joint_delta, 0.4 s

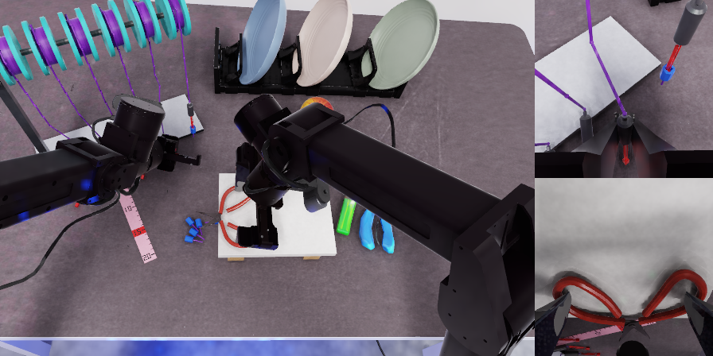R joints 34 110 86 -53 -16 126, 306 -32 85, -1 35 -94, -100 -3 0, 91. L joints -26 111 68 -4 -10 -10, 453 107 58, 67 -17 -72, -24 -97 1, 10. Camera 8 -19 712, 50 -8 -86, -3 -100 8

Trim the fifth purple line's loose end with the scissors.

R500500500500500500501 L501502501496497501490
